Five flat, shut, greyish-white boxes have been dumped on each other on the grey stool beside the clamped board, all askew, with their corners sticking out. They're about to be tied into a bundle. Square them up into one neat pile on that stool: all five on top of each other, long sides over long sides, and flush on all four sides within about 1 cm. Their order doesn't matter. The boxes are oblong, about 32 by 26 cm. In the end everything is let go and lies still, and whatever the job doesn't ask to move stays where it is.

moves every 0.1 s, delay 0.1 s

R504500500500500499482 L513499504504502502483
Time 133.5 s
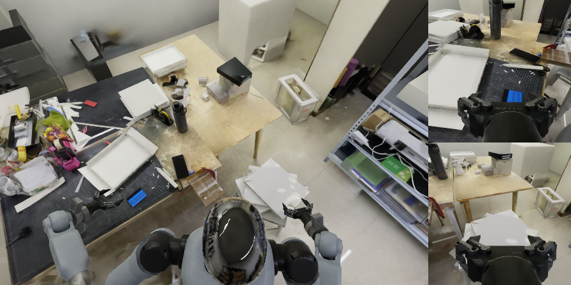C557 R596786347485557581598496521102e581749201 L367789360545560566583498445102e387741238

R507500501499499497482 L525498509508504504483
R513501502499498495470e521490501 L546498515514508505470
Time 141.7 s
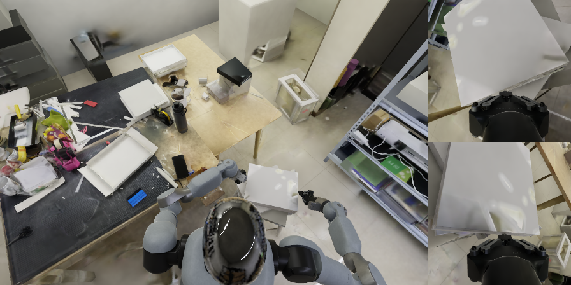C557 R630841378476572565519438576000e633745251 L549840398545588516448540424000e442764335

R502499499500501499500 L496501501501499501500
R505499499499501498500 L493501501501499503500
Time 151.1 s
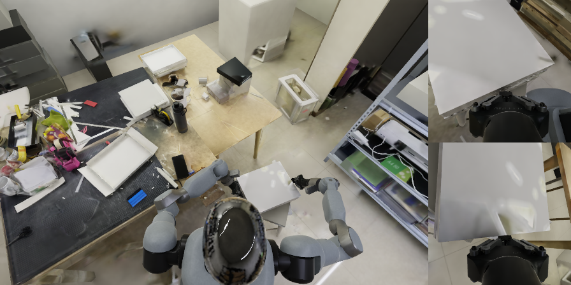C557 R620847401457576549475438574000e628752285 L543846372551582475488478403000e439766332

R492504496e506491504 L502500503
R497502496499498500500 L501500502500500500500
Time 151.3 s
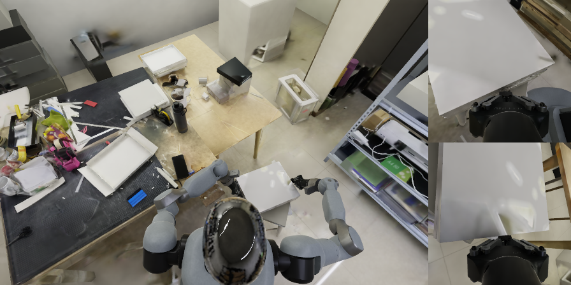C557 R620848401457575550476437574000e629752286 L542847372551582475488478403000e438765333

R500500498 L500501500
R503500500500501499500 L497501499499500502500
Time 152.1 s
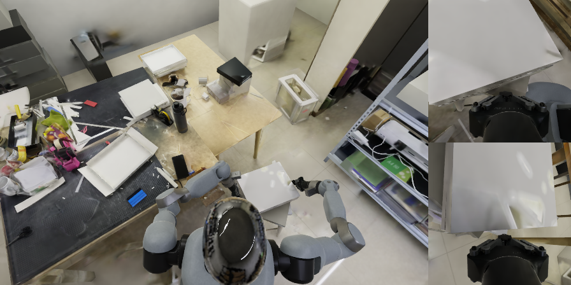C557 R624853400460576550475438574000e630750288 L539853371541588476497475403000e441765333

R491505495499498503500 L510504498500496499500
R487501497499498503500 L509500500500498498500
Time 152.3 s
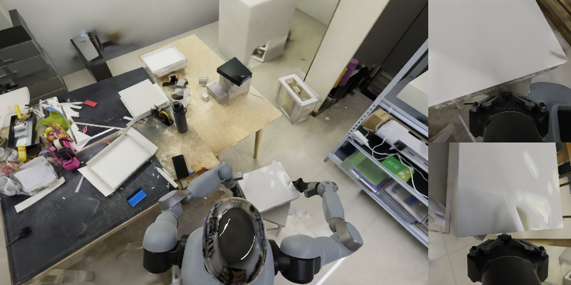C557 R622855399458576549475438574000e629751289 L541854371541589478500476403000e444767331

R484501498500498503500e503494505 L513495498500499497500
R481499499500497503500e504493505 L513491499501500497500
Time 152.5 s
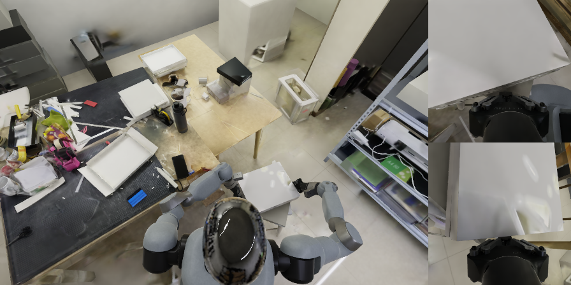C557 R621855399457576549476438574000e629750289 L542854371542588478501476403000e445769330

R479499497499496503500 L515489500501501497500e500497504
R477495499500496503500 L516485500501501496500e502498503
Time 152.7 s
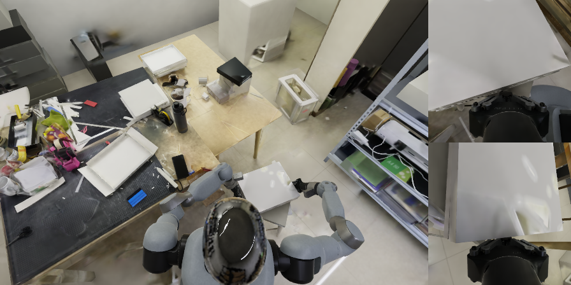C557 R620855399457576549476438574000e630749290 L542854371543588479501476403000e444769329

R476492499501496504500 L515481503501501496500
R477493487500501505500 L512482507504506497500
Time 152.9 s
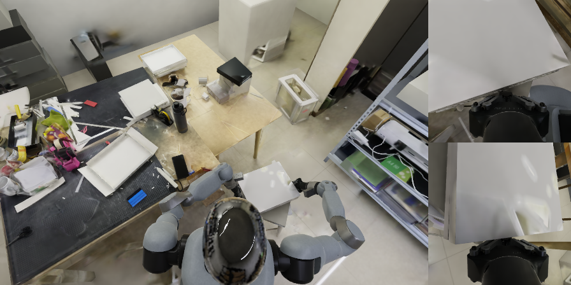C557 R620854399457576549475438574000e631748289 L543853371543588478501476403000e444768330

R479496475499506506500e516487472 L511485509508512499500e509497506
R479499454498512507500e522478454 L509487516513520499500e509490514
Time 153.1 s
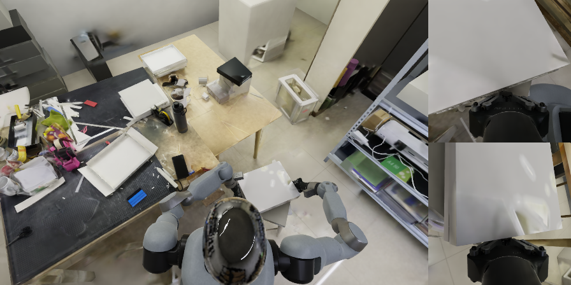C557 R620852397458575552481437575000e633746285 L542853372541589479496478402000e444768331

R479499442498517508500 L512487519515526498500
R473500438498517509500 L512489521516526498500
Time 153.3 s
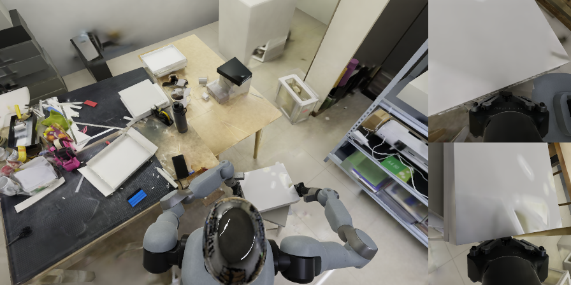C557 R622852389464574557493437577000e637741276 L541852375537591481481487403000e445766333

R468497447500515509500 L515491517514524497500
R467495461500510508500 L519492509510518496500
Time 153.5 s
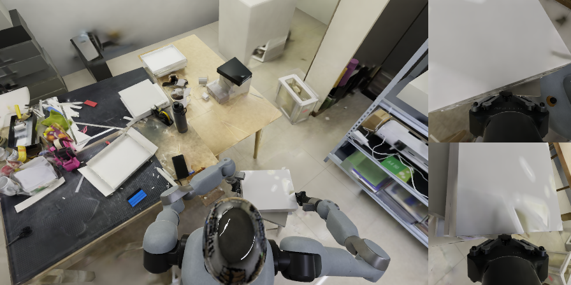C557 R622853378471573562507437577000e641735267 L539852380534593485464498407000e446763337

R468496470500506507500 L521491506508514495500
R471494487501502506500 L522490499504508495500e504494507
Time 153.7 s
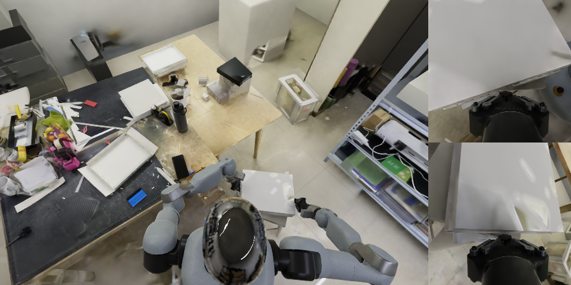C557 R621853370475573564514438577000e642731262 L539852383532594487454504411000e446761339

R472494496501499505500 L521490495501504496500e504495505
R473493503502497505500 L520490494500502496500
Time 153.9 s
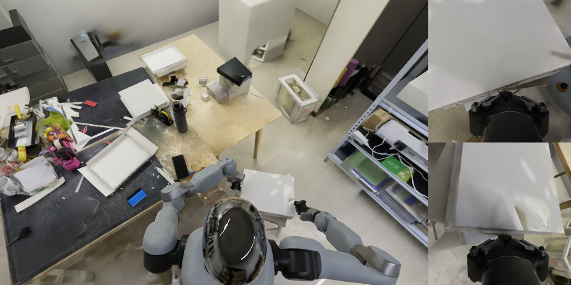C557 R621853367477573564517438577000e643729261 L540852384532594489451506413000e446760340

R474493504502497505500 L521491493500502496500
R474493504502497506500 L521491492500502496500
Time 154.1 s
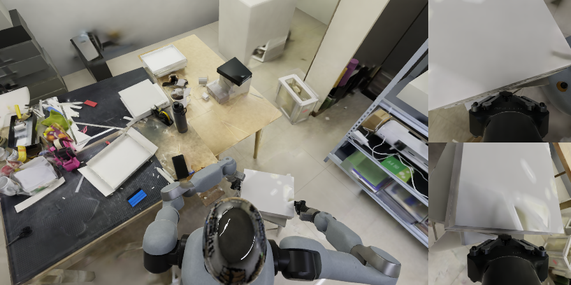C557 R620853367477573564517438577000e643729261 L539852385532594489451506413000e446759340

R474493504502497506500 L521491492500502496500
R474493504502497505500 L522490492500502496500
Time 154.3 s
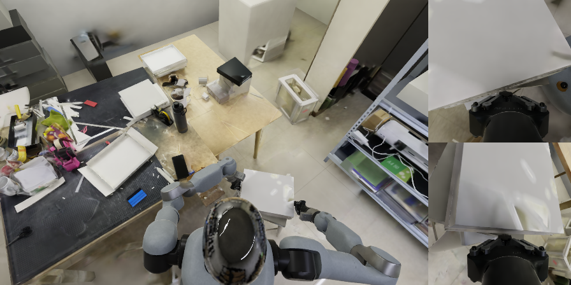C557 R620853367477573564517438577000e643729261 L539852385532594489451506413000e446759340

R475494504502498505500 L522490492500502496500
R475494504502498505500 L522490492500502496500
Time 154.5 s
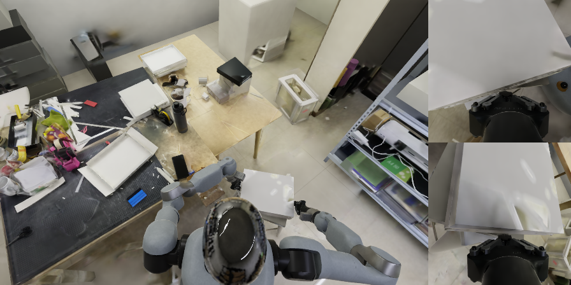C557 R620853367477573564517438577000e643729261 L539852385532594489451506413000e446759340

R474494503501497505500 L522490492500502495500
R474494503501497505500 L522490492500502495500
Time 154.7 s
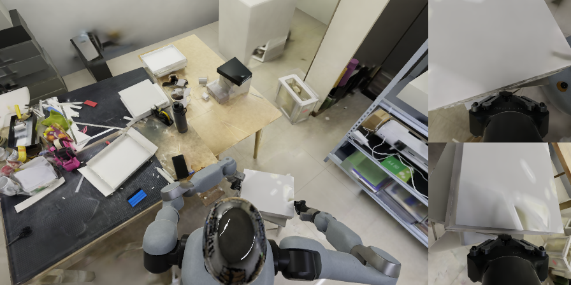C557 R620853367477573564517438577000e643729261 L539852385532594489452506413000e446760340

R474493504502497505500 L521490492499503496500
R474493505502498505500 L521490492499503496500
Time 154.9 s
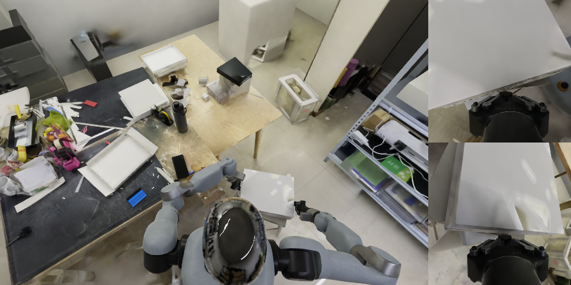C557 R620853367477573564516438577000e643729261 L539852385532594489451507413000e445759340

R474493504502498505500 L522490492499502496500
R476494504502498505500 L523490491500502496500
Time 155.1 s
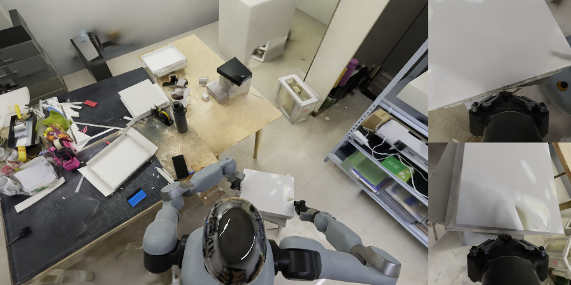C557 R620853367477573564517438577000e643729261 L539852385532594489451506413000e446759340

R476494503502497505500 L523490491500502496500
R476494503501497505500 L523490491500502495500
